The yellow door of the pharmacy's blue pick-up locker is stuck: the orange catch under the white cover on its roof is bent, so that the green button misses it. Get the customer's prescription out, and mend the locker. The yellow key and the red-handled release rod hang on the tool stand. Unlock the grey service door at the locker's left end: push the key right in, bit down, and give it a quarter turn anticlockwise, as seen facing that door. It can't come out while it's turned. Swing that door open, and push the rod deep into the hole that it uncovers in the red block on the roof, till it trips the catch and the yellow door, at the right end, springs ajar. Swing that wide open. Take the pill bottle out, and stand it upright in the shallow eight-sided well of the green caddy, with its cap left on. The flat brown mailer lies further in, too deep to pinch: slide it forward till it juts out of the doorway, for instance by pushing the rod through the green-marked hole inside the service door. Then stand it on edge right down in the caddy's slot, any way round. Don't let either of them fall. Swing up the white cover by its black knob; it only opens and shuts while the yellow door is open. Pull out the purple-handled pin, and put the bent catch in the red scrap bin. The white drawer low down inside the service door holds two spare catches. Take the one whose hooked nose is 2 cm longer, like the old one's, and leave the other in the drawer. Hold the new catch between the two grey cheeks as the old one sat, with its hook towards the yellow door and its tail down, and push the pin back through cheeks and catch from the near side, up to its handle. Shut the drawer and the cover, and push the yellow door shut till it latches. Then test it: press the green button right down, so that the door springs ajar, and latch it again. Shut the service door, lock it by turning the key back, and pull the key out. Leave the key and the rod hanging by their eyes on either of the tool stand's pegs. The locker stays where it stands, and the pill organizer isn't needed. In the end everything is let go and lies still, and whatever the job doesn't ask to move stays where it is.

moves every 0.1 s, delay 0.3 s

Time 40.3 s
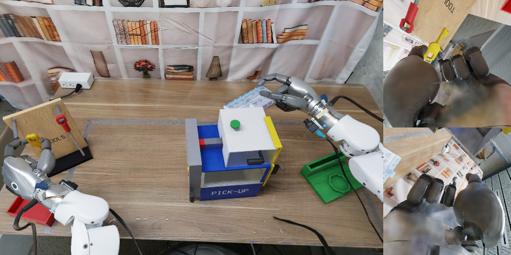C551 R553621383401515507491487401033e616622258 L397633349487526596401503486025e463645216

R485482486505492495500 L516489507502511501490
R485480486506492496500 L515489505501511502490
R481479482507489494500 L521487508502514502490
R484482486506491495500 L515488505502511502490
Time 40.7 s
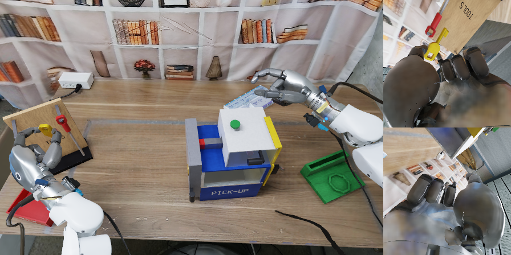C551 R546613377403522496503495400033e617619260 L406628352505522597400502505025e457645212

R484480487506492495500 L516489506502511501490
R481479483506490494500 L522487508503514501490
R484481486506492496500 L517488505503511501490
R485480486506492496500 L517490505502511502490
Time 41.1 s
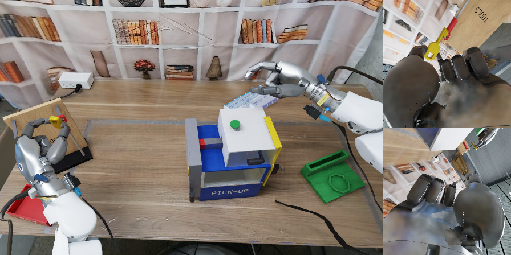C551 R540606372406530486515503401033e618616263 L414623355522519596402500522025e452644209

R480480482506490494500 L523489507502514502490
R483481486506492495500 L517490505502510501490
R483480486506491496500 L518491505502510501490
R480479482506489494500 L525489506503514501490e480496504
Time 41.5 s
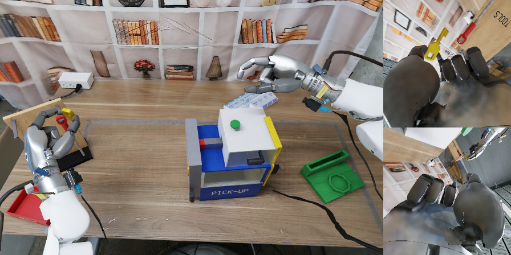C551 R533599364411540476530509405033e618612268 L425618358542515589410498543025e446643208

R484481486506492496500 L519489505502511501490e482497504
R493489494503497499500 L519491505502511502490
R497499498 L527488506503514501490
R498501499 L520490505503511501490
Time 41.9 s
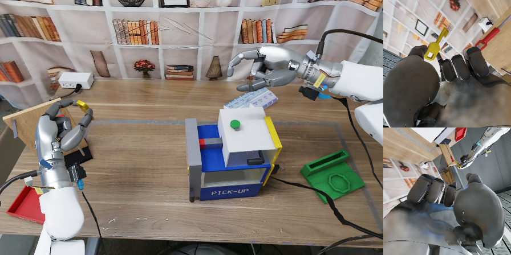C551 R526591359417548470542515410033e617609272 L434614360556513582418495557025e441642210

L521490504502511501490
L528490504502514501490
L523490504503511501490
L523491504503511501490
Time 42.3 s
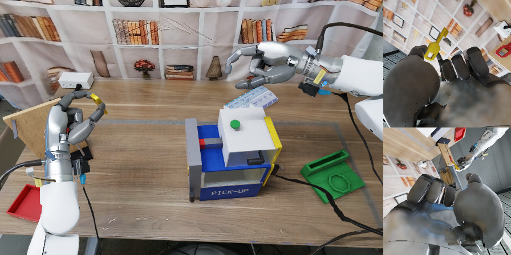C551 R526590359418548469542515410033e617608273 L444610361570511571429493570025e436641213

L529490504503513501490
L526490503502511501490
L526490503502512500490
L531490502503514500490
